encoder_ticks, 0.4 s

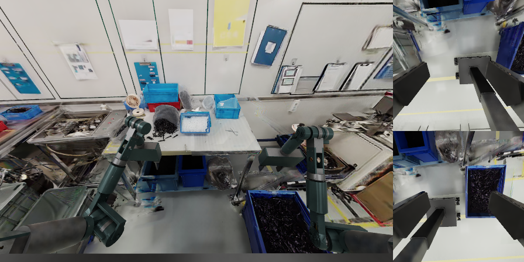R joints -71 81 97 -117 9 126 0, 510 -364 177, 19 0 -98, -5 -100 -1, 80. L joints -117 -103 118 -99 -2 128 -29, 526 251 178, 1 0 -100, -5 -100 0, 80. Torso joints 280. Base. Camera 105 -2 755, 77 1 -63, 0 -100 -1
1242,2973,3148,721,2152,3479,2054,80,716,875,3389,920,2027,3508,1718,80,280,0,0,2048

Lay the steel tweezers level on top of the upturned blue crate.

1242,2973,3148,721,2152,3479,2054,80,716,875,3388,920,2025,3508,1720,80,280,10,-1,2049
